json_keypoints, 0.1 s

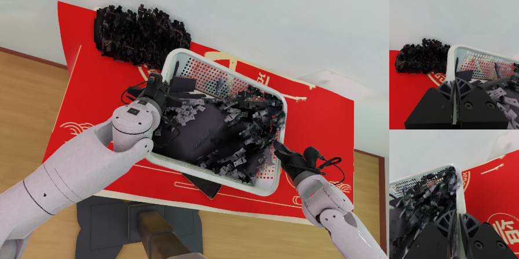R 367 -329 233, 72 -5 -69, -33 -90 -28, 3. L 559 54 236, 68 -42 -61, -31 -91 28, 3. Camera 310 197 877, 16 -33 -93, -6 -94 33
{"right": {"points": [279.6, -322.4, 315.1, 370.4, -318.0, 235.8, 362.6, -339.2, 229.3]}, "left": {"points": [477.3, 104.2, 308.2, 555.3, 43.9, 238.8, 562.3, 64.8, 232.3]}}

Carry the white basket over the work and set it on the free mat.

{"right": {"points": [286.1, -304.0, 322.4, 379.2, -298.8, 246.1, 373.2, -317.0, 240.2]}, "left": {"points": [479.7, 116.4, 313.0, 557.7, 55.7, 244.3, 564.0, 73.7, 238.4]}}
